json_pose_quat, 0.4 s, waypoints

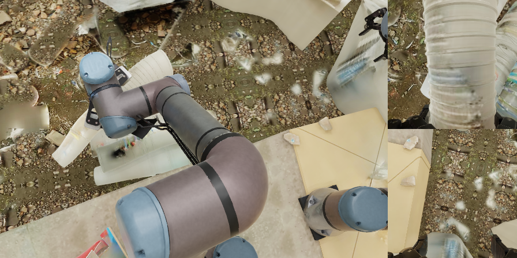R 429 -433 371, -1 11 -99, 100 8 0, 87. L 514 369 185, -1 0 -100, -90 -44 1, 80. Camera 157 393 1251, 20 -24 -95, -33 -93 16
{"right": {"position": [0.429, -0.433, 0.371], "rotation": [0.043, -0.677, -0.734, -0.038], "gripper": 0.087}, "left": {"position": [0.514, 0.369, 0.185], "rotation": [0.001, 0.850, -0.527, -0.004], "gripper": 0.080}}

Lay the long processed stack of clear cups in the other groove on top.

{"right": {"gripper": 0.088}, "left": {"position": [0.503, 0.262, 0.172], "rotation": [0.000, 0.696, -0.718, -0.003], "gripper": 0.039}}
